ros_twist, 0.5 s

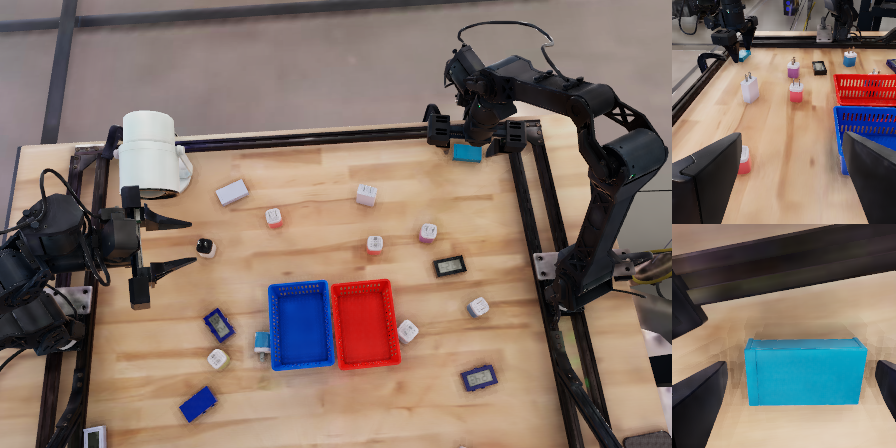R 314 -333 18, -2 -1 -100, -18 -98 1, 80. L 101 198 188, 14 -93 -33, -99 -13 -4, 55. Camera -152 -25 942, 33 -2 -94, -8 -100 0

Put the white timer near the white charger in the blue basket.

right_twist: {linear: {x: -0.001, y: -0.001, z: 0.010}, angular: {x: 0.00, y: -0.01, z: 0.00}}
right_gripper: {position: 0.017}
left_twist: {linear: {x: 0.075, y: -0.020, z: -0.061}, angular: {x: 0.55, y: 0.21, z: 0.06}}
left_gripper: {position: 0.054}
